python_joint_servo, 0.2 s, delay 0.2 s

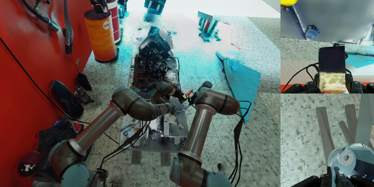R joints 66 -14 57 -129 -78 -14, 789 -449 -69, 2 22 -97, 17 96 22, 8. L joints 48 -15 54 -176 -116 27, 717 -331 124, 19 -76 -62, 98 20 6, 53. Camera -108 46 1123, 65 1 -76, 4 -100 2
right.servo_j([1.149, -0.242, 0.990, -2.246, -1.359, -0.252])
right.gripper.move(0.008)
left.servo_j([0.830, -0.253, 0.948, -3.068, -2.017, 0.475])
left.gripper.move(0.053)

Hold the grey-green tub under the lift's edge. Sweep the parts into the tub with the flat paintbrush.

right.servo_j([1.121, -0.313, 1.174, -2.353, -1.361, -0.280])
right.gripper.move(0.000)
left.servo_j([0.830, -0.254, 0.951, -3.069, -2.016, 0.475])
left.gripper.move(0.014)
